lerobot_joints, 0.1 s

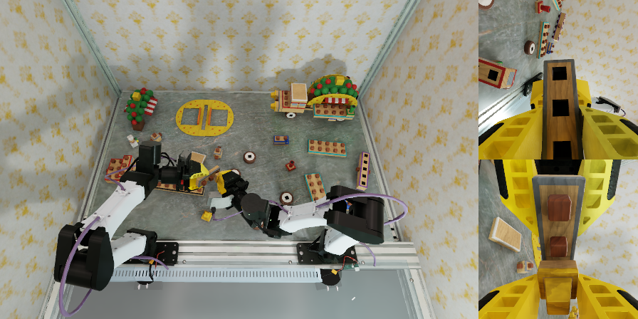R joints 73 89 30 52 36 -67, 205 53 178, 79 60 -10, 28 -20 94, 31. L joints -7 64 32 -12 71 -65, 203 108 191, 6 -97 -23, 31 -20 93, 31. Camera -165 3 954, 49 -1 -87, 0 -100 1
{"right_j1.pos": 73.4, "right_j2.pos": 89.5, "right_j3.pos": 30.4, "right_j4.pos": 52.1, "right_j5.pos": 36.5, "right_j6.pos": -66.8, "right_grip.pos": 33, "left_j1.pos": -7.0, "left_j2.pos": 64.0, "left_j3.pos": 32.3, "left_j4.pos": -12.4, "left_j5.pos": 71.1, "left_j6.pos": -64.8, "left_grip.pos": 33}

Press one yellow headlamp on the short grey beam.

{"right_j1.pos": 73.6, "right_j2.pos": 89.2, "right_j3.pos": 30.5, "right_j4.pos": 52.0, "right_j5.pos": 36.1, "right_j6.pos": -66.5, "right_grip.pos": 0, "left_j1.pos": -4.4, "left_j2.pos": 66.4, "left_j3.pos": 35.2, "left_j4.pos": -17.2, "left_j5.pos": 71.1, "left_j6.pos": -60.1, "left_grip.pos": 0}
